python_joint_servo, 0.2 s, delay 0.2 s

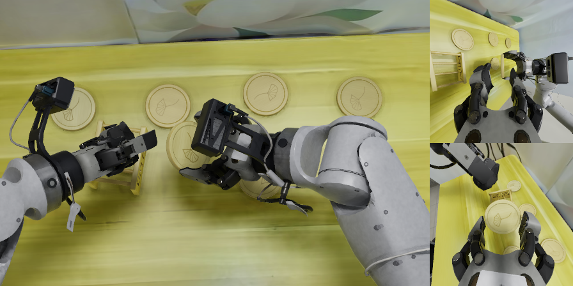R joints -60 -73 63 -85 -48 -45 48, 451 18 156, 21 85 -48, 94 -31 -13, 76. L joints 72 -62 -72 -104 8 17 -53, 453 88 201, 44 -73 -52, -9 -61 79, 36. Camera 223 -6 1163, 23 -1 -97, -4 -100 0
right.servo_j([-1.054, -1.271, 1.098, -1.492, -0.841, -0.777, 0.842])
right.gripper.move(0.076)
left.servo_j([1.254, -1.083, -1.259, -1.811, 0.135, 0.292, -0.925])
left.gripper.move(0.036)

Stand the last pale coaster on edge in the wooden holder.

right.servo_j([-1.019, -1.245, 1.042, -1.485, -0.831, -0.751, 0.798])
right.gripper.move(0.058)
left.servo_j([1.254, -1.084, -1.260, -1.809, 0.132, 0.291, -0.925])
